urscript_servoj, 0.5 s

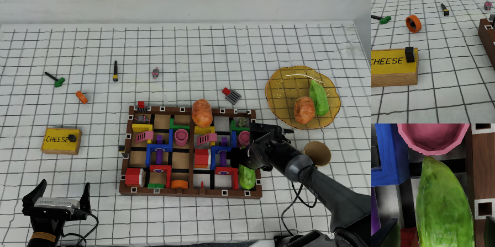R joints 25 85 -42 -5 42 36, 241 -203 65, 16 -1 -99, -14 -99 -2, 62. L joints -3 0 1 -7 24 9, 172 281 132, 93 -8 -37, -11 -99 -5, 102. Camera 0 -2 866, 42 -3 -91, -4 -100 2
servoj([0.4310, 1.4854, -0.7342, -0.0897, 0.7355, 0.6213]) # right
rq_move(100) # right
servoj([-0.0438, -0.0045, 0.0150, -0.1141, 0.4229, 0.1493]) # left
rq_move(0) # left

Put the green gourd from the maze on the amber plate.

servoj([0.4276, 1.4959, -0.7276, -0.0916, 0.7170, 0.6240]) # right
rq_move(112) # right
